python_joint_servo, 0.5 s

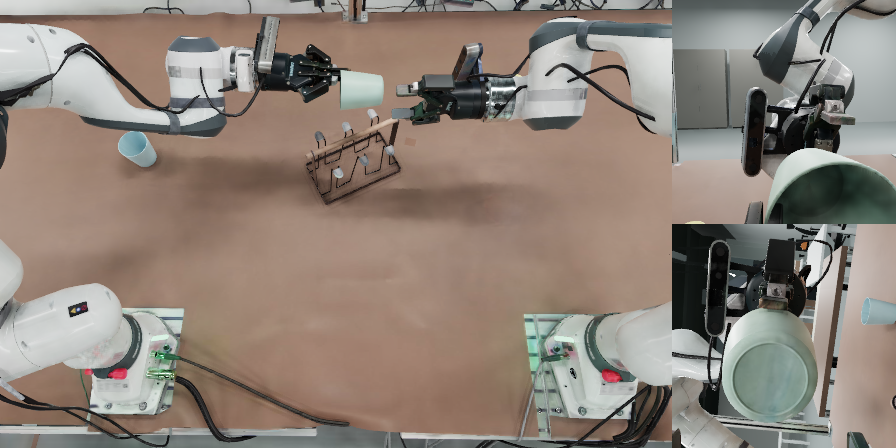R joints 16 10 8 -131 106 106 -60, 448 -70 323, -3 100 -2, 11 -1 -99, 85. L joints 22 33 -54 -113 -89 126 138, 513 29 327, -6 -100 -2, -100 6 3, 3. Camera -45 25 1040, 32 3 -95, 0 -100 -3
right.servo_j([0.281, 0.172, 0.139, -2.286, 1.855, 1.846, -1.054])
right.gripper.move(0.085)
left.servo_j([0.386, 0.568, -0.936, -1.973, -1.560, 2.193, 2.411])
left.gripper.move(0.003)

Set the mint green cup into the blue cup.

right.servo_j([0.230, 0.078, 0.073, -2.305, 1.631, 1.962, -0.894])
left.servo_j([0.521, 0.312, -0.894, -2.114, -1.387, 2.094, 2.252])
left.gripper.move(0.000)
